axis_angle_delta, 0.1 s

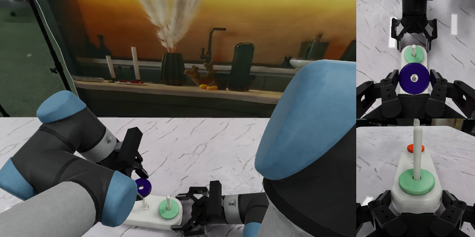R 374 -1 27, 13 90 -42, 99 -14 1, 83. L 385 91 170, -6 -43 -90, -99 13 1, 52. Camera 79 -9 727, 70 0 -71, 0 -100 0

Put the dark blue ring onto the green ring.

right position: 0.0 0.0 0.0; rotation: -0.02 0.93 0.37 0.1; gripper: 4.4
left position: -0.5 -4.0 0.1; rotation: -0.53 -0.85 0.01 0.3; gripper: 1.2
